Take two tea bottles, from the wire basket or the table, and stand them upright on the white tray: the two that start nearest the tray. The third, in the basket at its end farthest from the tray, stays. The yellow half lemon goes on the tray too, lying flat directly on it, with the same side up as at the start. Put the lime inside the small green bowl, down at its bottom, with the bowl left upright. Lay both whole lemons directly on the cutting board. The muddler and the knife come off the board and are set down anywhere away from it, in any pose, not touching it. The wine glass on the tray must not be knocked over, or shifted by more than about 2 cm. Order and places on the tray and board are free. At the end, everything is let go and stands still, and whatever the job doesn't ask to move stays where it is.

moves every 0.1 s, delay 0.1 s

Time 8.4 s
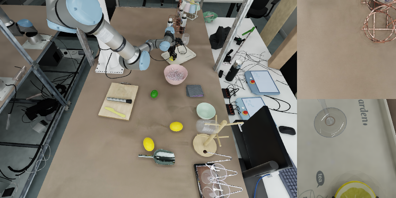C554 R559753550520598509541500409059 L540707732494600504504504400088

R498508503500500500519
R498504502500500500519
R498502502500500500519
R497501502500500500519
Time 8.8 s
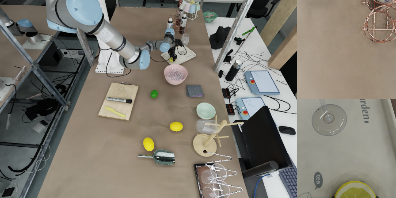C554 R559755550520598509541500409065 L540707732494600504504504400088

R498501502500500500513
R498500502
hold
hold
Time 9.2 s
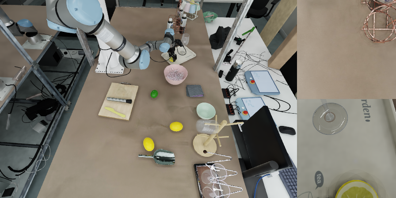C554 R558755550520598509541500409078 L540707732494600504504504400088

hold
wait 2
R500492499
R500484499
R495472495
